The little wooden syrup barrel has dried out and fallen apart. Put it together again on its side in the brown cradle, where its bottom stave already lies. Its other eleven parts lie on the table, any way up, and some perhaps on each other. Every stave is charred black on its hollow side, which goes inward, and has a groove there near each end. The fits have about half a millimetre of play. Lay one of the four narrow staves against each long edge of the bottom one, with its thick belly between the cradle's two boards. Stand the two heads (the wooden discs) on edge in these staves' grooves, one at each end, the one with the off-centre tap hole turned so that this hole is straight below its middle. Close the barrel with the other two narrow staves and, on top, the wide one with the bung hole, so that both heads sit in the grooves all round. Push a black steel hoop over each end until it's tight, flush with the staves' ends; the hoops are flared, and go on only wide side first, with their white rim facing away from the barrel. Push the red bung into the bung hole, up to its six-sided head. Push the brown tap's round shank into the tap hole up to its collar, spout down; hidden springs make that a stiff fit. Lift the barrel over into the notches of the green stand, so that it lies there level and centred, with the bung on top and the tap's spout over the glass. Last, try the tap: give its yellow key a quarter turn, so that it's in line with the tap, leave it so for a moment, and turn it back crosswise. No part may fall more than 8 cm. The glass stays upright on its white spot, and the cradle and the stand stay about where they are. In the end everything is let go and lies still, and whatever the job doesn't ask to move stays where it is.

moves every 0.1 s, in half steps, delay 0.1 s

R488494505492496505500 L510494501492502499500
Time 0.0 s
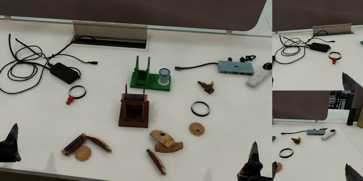C546 R573612316519502598598501481088 L422619335509506599599505491088

R477488508487492507500 L522486502486506495500
R463476513479490510500 L533474505477508494500
R455474518471490512500 L539470507471508492500
R451474520467490513500 L543468506467506495500
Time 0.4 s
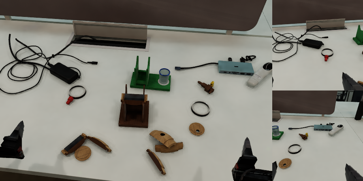C546 R567609318512514598599504487088 L428616335515517597599501484088

R451474520465490511500 L543470506464506497500
R451474520465490509500 L543472506462506499500
R450474520464488507500 L545472506462506501500
R447476518462488503500 L547472504464504505500
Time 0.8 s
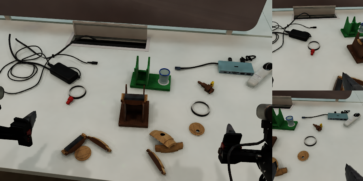C546 R557603322502537593600507495088 L438610336522540589598495478088

R445476519462488501500 L547470504464504507500
R445476517462490497500 L547470504463504509500
R451478514463492495500 L542472502467504511500
R470486506476496496500 L524484500479502508500
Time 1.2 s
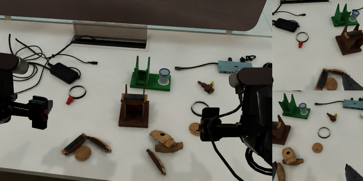C546 R545597326494558581600507503088 L449603336524560576597494475088

R478490504482496496500 L516488499483500509500
R476486506481496494500 L520484500483500509500
R475486508484496495500 L520482500485500509500
R482490503486496495500 L514486499489500509500
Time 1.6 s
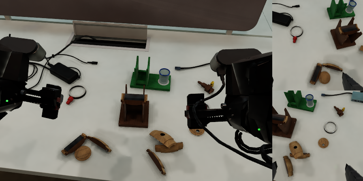C546 R539594328493569572600504506088 L454600336522571567596496473088

R490494501490498497500 L506492500493500507500
R490494501492498497500 L504492500495500506500
R488494501492498497500 L506492500495500506500
R488492501492498497500 L506490500495500506500
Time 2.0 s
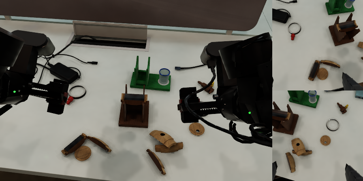C546 R537593329493574567600502508088 L457598336520575563596497472088

R490492501494498497500 L504490502495498506500
R490492501494498497500 L506490501495498506500
R494494500 L502494500496498504500
L496496498
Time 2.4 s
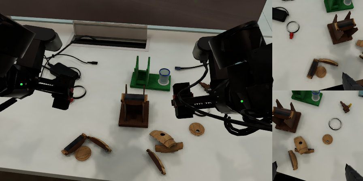C546 R534592330493577564600501510088 L459597336518578560596499472088

L494496499
L496496500
L496498500
L496496500
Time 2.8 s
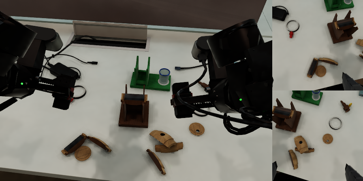C546 R534592330493577563600501510088 L459597336518579559596499472088

L496498500
hold
hold
hold
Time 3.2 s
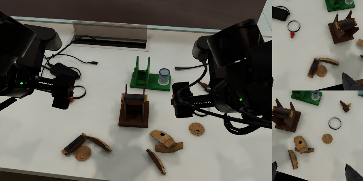C546 R534592330494577564600500509088 L458597336517579559596500473088

L498510500494496499500
L496522502488490495500
L498538504477484492500
L502548502471480488500
L502554500469478489500
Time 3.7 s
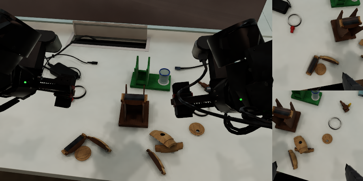C546 R534591330494577564600500509088 L458601336515583554598495480088

L502552500469476487500
L502552500469474487500
L502552500467474489500
L502552500467472489500
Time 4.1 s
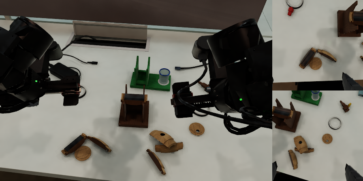C546 R534591330494577564600500509088 L458610337513591539599487499088

L502550498469472489500
L502546498471472490500
L502548498469472491500
L502548498469470491500
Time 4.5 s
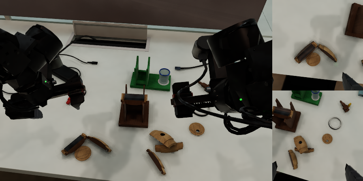C546 R534591330494577564600500509088 L459619337512596524597484519088

L502544500471470490500
L502544500471470492500
L502544498469470493500
L502544496469468493500
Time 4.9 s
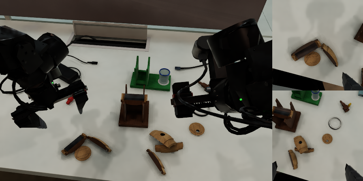C546 R534591330494577564600500509088 L459627338512599509590485541088

L502542496469468493500
L502540496471468494500
L502538496473472494500
L502524496480480496500
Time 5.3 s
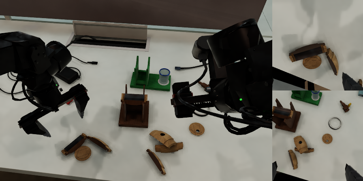C546 R534591330494577564600500509088 L460635339514599495580492560088

L502520496482484496500
L502518496484484497500
L501520492484484497500
L501516494486486497500
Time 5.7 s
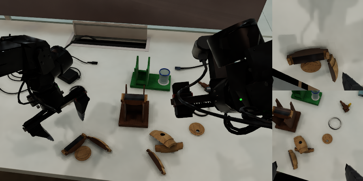C546 R534591330494577564600500509088 L460639340516598487573497569088

L501510494488490497500
L501510494488490497500
L501512492488490497500
L501514492486488497500
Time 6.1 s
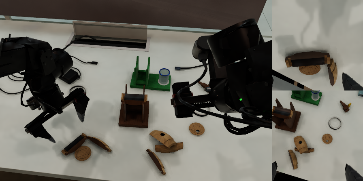C546 R534591330494577564600500509088 L460641340517597484568500573088

L501508492490492499500
L501502492492496499500
L501500494494498499500
L501500492496498498500
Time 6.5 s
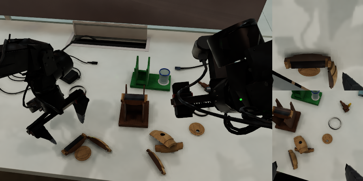C546 R534591330494577564600500509088 L460642340518597481565503576088

L501500492
L501500492
L501498494
L500500494
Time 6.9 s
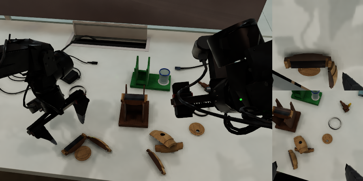C546 R534591330494577564600500509088 L460642340519596480565503576088

hold
hold
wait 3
L504508498
L508516495500500498500
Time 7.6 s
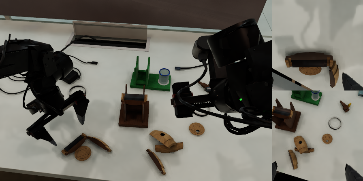C546 R534591330494577564600500509088 L460643339519596479565504576088

L510526495
L512530495502502496500
L510526497
L510522499
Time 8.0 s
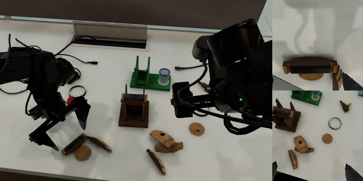C546 R534591330494577564600500509088 L461646338520596479565503576088

L508520499
L508520497
L506520500
L506514500
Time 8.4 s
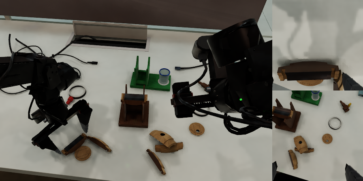C546 R534591330494577564600500509088 L462650337521596480565502576088

L504514500
L506516498
L504514500
L504508500
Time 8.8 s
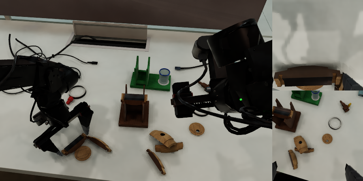C546 R534591330494577564600500509088 L463652337521596480565502576088

L502506500
L502504500
L502504500500500500480
L502504500500500500480
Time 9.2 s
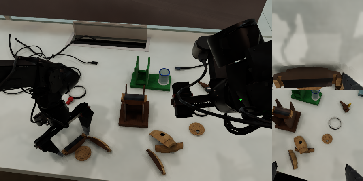C546 R534591330494577564600500509088 L463652337521596480565502576084

L502504500500500500488
L502502500500500500489
L502502500500500500489
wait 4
R517520507494500499500 L502490500
R533538513490500495500 L500478500
R542556517488496495500 L502466502502504500490
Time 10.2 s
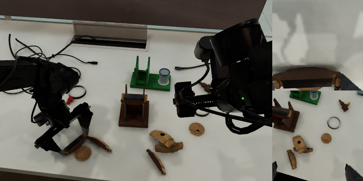C546 R536593331495578562600500508088 L463652337521596480565502576080

R540560517488492497500 L502458504506504501490
R536556517488492497500 L502456504506506501490
R536556517490492499500 L505462508510510505490
R540558517490492501500 L507466509515514507490
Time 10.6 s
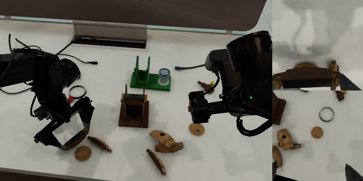C546 R545604333497584555600498509088 L465646337520596481567501575080

R538556517490492501500 L511468509519516506490
R533552515492492503500 L515468515525520510490
R533550513492492505500 L522466520529524512490
R519530508496494502500 L526464526533528511490
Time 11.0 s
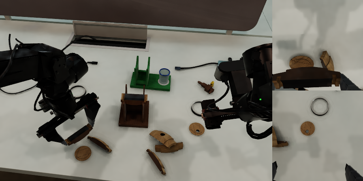C546 R554615336495587549599499512088 L468642338514599490575496566080

R502512504 L524464528535526511490
R494502502 L525464530535526513490
R494502500 L527462530535526513490
R494504499 L529460532537526513490
